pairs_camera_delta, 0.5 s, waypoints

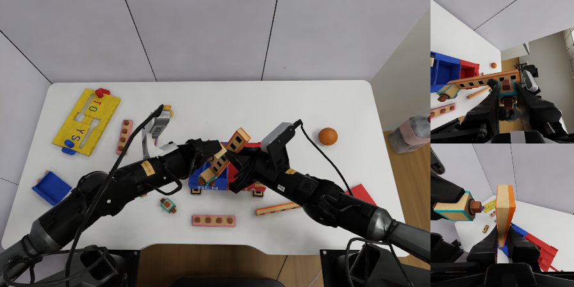R 40 21 629, -72 -39 57, 69 -49 53, 15. L -9 13 562, 78 -30 56, 43 -40 -81, 31. Camera 854, -4 -40 -92

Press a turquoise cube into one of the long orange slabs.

R: position x=-24 y=-5 z=-1 rotation rx=+4.2 ry=-6.2 rz=+2.1 grip=-15 | L: position x=+0 y=+1 z=+0 rotation rx=-0.1 ry=+0.3 rz=-0.4 grip=-31
